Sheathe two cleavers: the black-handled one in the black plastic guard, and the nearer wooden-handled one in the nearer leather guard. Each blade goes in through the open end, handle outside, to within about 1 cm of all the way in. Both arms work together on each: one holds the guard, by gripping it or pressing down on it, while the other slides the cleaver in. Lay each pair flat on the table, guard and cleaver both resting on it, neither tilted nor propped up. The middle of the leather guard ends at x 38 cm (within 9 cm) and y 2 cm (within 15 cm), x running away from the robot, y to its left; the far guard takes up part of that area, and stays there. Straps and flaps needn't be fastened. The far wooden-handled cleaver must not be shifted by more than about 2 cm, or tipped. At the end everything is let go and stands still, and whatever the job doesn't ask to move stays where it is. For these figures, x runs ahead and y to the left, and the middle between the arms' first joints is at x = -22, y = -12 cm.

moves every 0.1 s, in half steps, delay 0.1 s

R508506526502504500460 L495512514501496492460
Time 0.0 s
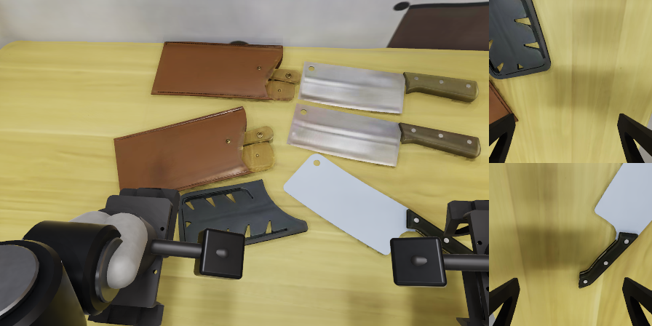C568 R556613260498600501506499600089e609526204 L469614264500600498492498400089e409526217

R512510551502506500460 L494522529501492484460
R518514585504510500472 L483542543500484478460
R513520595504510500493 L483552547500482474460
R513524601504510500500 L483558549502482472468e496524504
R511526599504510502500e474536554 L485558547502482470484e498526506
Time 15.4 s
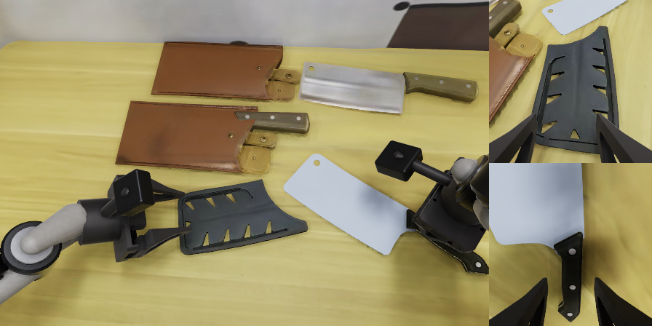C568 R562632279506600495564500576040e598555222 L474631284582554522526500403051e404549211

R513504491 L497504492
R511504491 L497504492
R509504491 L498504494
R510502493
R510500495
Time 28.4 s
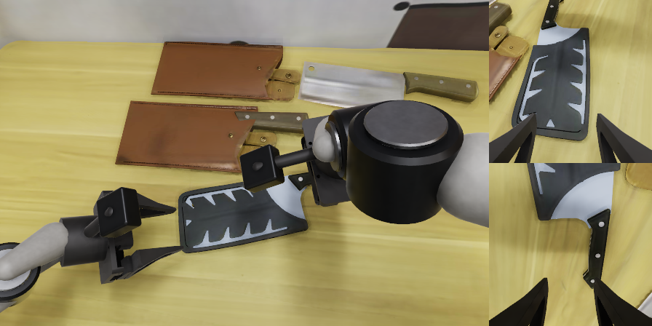C568 R525619290507600501486500599039e579531239 L471624276581554521525499403052e402539208

R526502500502504496500 L479472481
R521504507 L490484495
R521504507 L496492502
R521502507 L499494508
R521502507 L499494508
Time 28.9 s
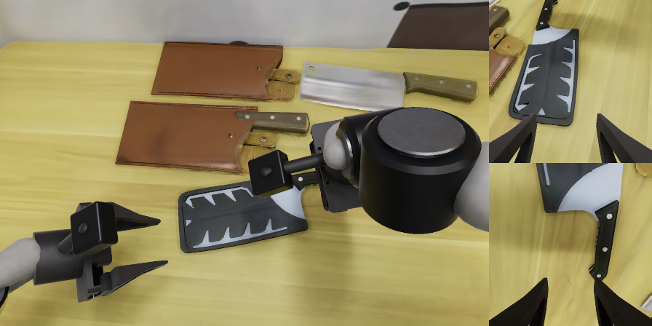C568 R526618289508600500486501599039e580530238 L468620271581555521525500403052e402531205

R516504505 L499494508
R508502503 L498494506
R504502502 L500496504
R504502502 L498498504
hold
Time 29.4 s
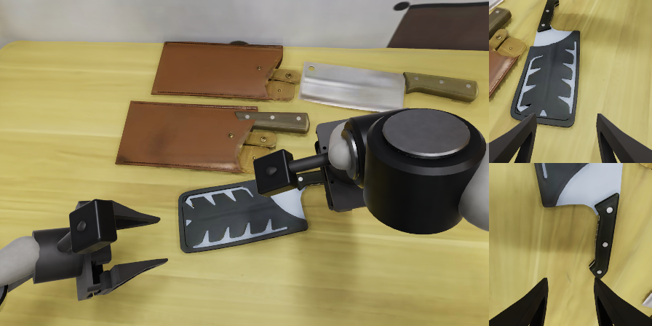C568 R528619289509600501487500599039e581530237 L468620272581555521526500403052e402531205

hold
hold
hold
hold
hold
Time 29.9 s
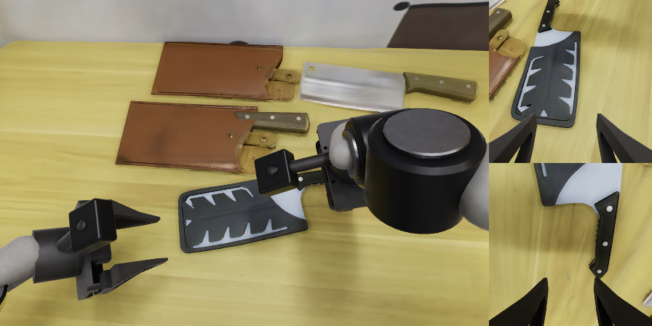C568 R528619289509600501488500599039e581530237 L468620272581555522526500403052e402531205

hold
hold
hold
hold
hold
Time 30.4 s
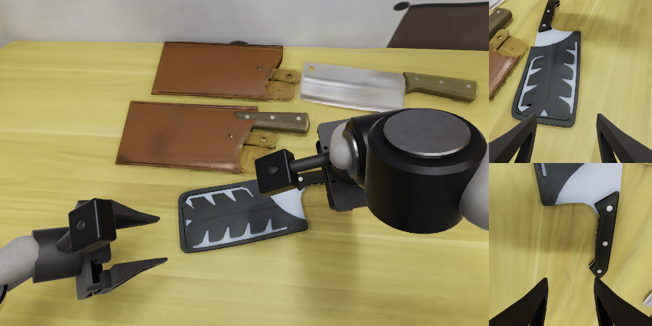C568 R528619289509600501488500599039e581530237 L468620272581555522526500403052e402531205

done
